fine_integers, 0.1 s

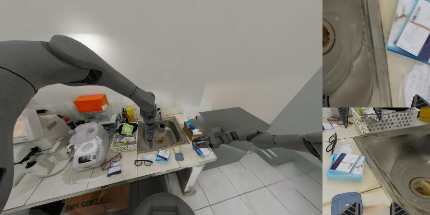R 478 -224 114, 14 85 -50, 99 -16 0, 34. L 492 104 108, 15 4 -99, -99 -7 -15, 94. Base. Camera 51 24 712, 84 1 -54, 1 -100 0
47828,-22447,11404,-17318,-14719,-10010,3351,49172,10414,10837,-22037,20473,-1204,9354,0,0,0

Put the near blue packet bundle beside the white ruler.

47825,-22474,11394,-17321,-14721,-10008,3442,46775,7782,8292,-20789,22617,-539,10026,-2,2,4
